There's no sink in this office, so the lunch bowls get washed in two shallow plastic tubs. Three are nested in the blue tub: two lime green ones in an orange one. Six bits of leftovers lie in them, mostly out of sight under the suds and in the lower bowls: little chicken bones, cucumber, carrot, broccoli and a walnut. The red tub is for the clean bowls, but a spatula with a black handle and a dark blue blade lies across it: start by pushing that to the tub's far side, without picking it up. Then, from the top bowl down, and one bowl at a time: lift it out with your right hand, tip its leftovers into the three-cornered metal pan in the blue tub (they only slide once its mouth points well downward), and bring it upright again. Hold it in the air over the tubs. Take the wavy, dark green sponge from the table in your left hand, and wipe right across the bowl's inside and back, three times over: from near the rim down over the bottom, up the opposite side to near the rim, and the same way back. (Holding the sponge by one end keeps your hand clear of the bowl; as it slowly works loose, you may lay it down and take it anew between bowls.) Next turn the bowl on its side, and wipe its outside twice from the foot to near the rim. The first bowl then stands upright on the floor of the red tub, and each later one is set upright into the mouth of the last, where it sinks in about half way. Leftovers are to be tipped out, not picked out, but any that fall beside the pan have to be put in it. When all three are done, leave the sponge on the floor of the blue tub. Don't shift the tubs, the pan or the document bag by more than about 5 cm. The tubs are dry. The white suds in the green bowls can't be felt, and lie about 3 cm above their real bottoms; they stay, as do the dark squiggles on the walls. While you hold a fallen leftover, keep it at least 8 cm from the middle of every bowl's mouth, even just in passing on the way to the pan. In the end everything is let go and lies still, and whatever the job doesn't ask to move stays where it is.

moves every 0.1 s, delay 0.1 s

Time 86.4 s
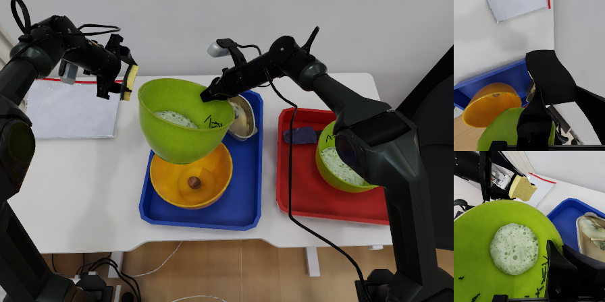C563 R485655367424565504554559560007 L438646372530588536526456586055

R518531512469529502494
R517532512470529502494
R516533509470528503494
R515534507470527503494
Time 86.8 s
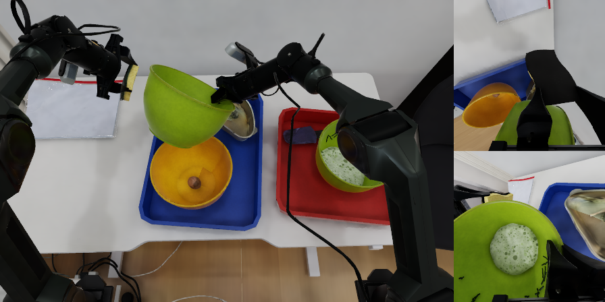C563 R492664369425566506567573513007 L438646372530588536526456586055

R513534504470525504494
R512533502470524504494
R509530499471521506494
R506527498471520508494
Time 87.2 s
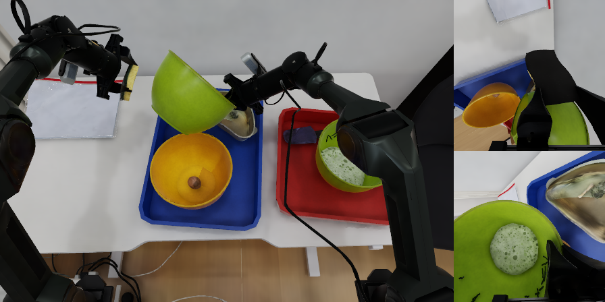C563 R496672369425566505563574476007 L438646372530588536526456586055

R504522495472517510494
R502518492471515512494
R500513491472514513494
R499510490473513514494
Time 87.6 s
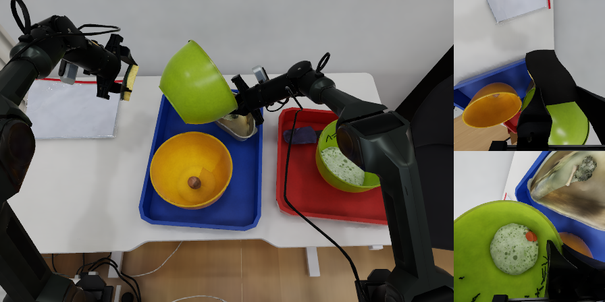C563 R496676367420560502548567443007 L438646372530588536526456586055

R499507491474512514494
R499506492475512514494
R500504493475511514494
R500502493475511515494
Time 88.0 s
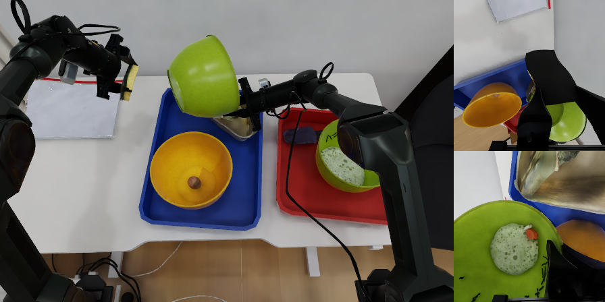C563 R495676365412548501528553420007 L438646372530588536526456586055

R500500494476510515494
R499499494477510515494
R498497495478509515494
R498496496478509515494
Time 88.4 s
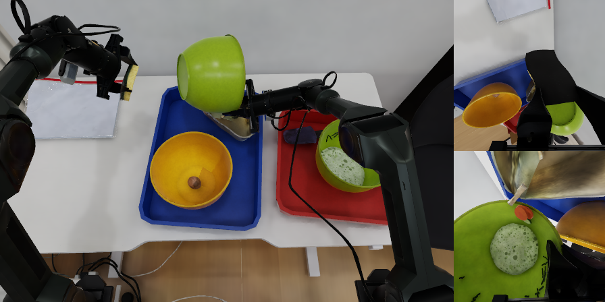C563 R494673364406535502510533406007 L438646372530588536526456586055

R498495497479508515494
R499496498479508514494
R500499498484506511494
R500501498488504508494
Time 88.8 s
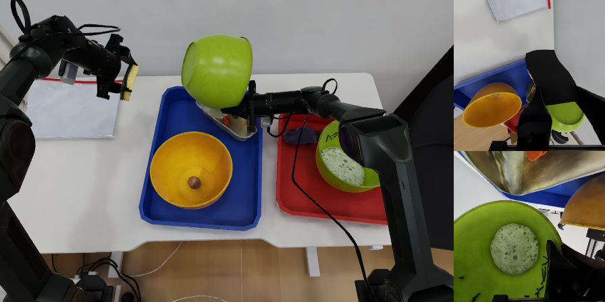C563 R493669365403522506496511401007 L438646372530588536526456586055

R501503497493502505494
R501505495496501503494
R501506495
R500506495
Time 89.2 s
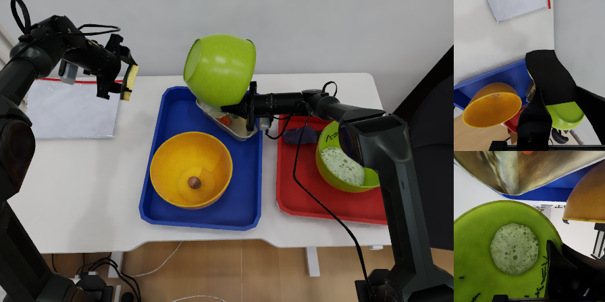C563 R493668365402519508492503400007 L438646372530588536526456586055

R500504496
R500504496
R500504496
R500504497
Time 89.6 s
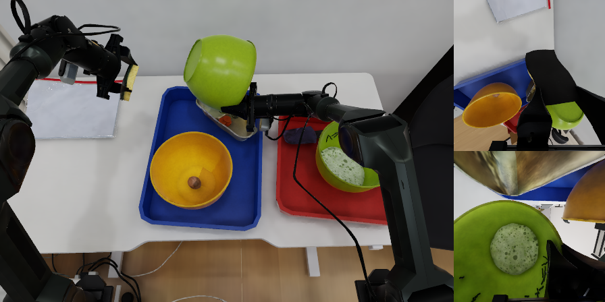C563 R493668365402518508492503400007 L438646372530588536526456586055

R500503498
hold
hold
hold
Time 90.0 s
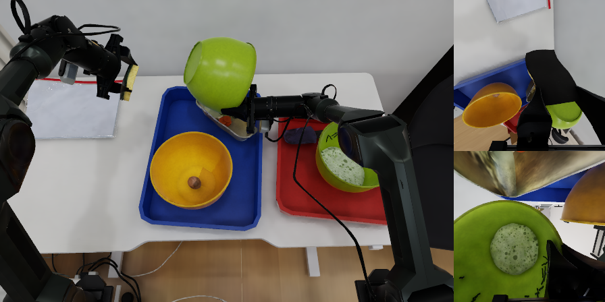C563 R493669364402518508492502400007 L438646372530588536526456586055

hold
R502500498502499498494 L503498499
R504500497504497495494 L505496497
R510500494509494489494 L512490492499500499490
R515498492515492483494 L518486488498501499490
R521496490521490477494 L527480484497502498490
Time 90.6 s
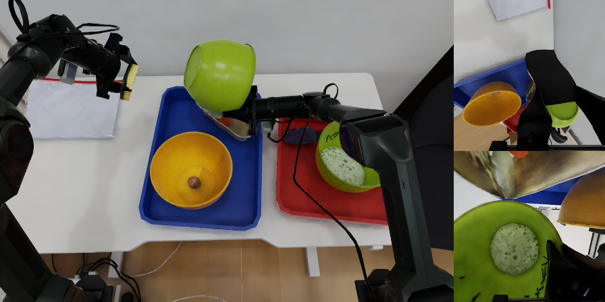C563 R495670362403523505497507400007 L439644371530588536524456586055

R525497490524489473494 L531478481496502498490
R528498491525488471494 L532476479496502498490
R530499492525487470494 L533474479497502499490
R532499493526487470494 L532473480498502499490
